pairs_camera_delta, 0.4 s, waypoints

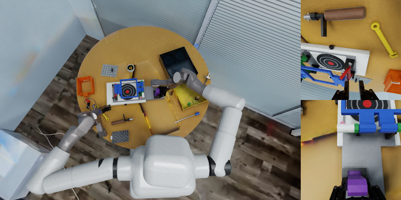R 55 -51 1246, -50 31 81, -9 -95 31, 38. L -276 41 1135, 14 -23 96, -97 15 18, 20. Camera 1227, 0 -31 -95

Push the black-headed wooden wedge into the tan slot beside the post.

R: position x=+5 y=-1 z=-6 rotation rx=-0.2 ry=+0.1 rz=-0.2 grip=+7 | L: position x=+0 y=+0 z=+0 rotation rx=+0.1 ry=-0.1 rz=+0.0 grip=+1
